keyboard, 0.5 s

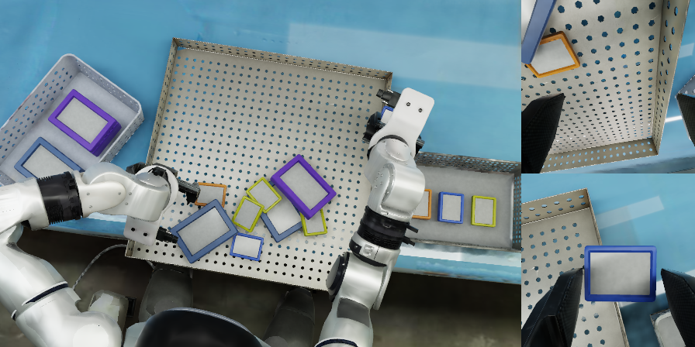R 222 883 256, 24 77 58, 91 3 -41, 57. L -154 889 162, 2 95 32, -93 -10 36, 82. Camera 966, 0 98 19, 100 0 0

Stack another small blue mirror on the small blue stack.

R> d39 r6 s25 k1 e20 j4 x19 L> d16 f7 s21 k2 e10
